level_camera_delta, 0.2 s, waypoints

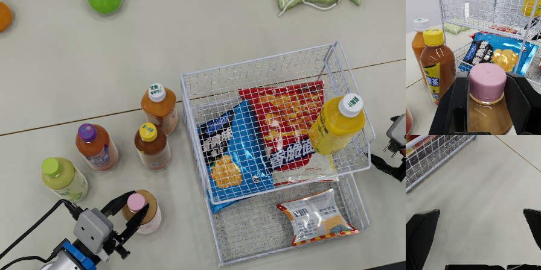R 343 880 309, -48 67 57, 62 -21 76, 82. L -106 786 164, 66 13 74, 75 -1 -67, 28. Camera 942, 0 94 34, 100 0 0

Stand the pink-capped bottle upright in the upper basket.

R500500500 L502496502500500501472
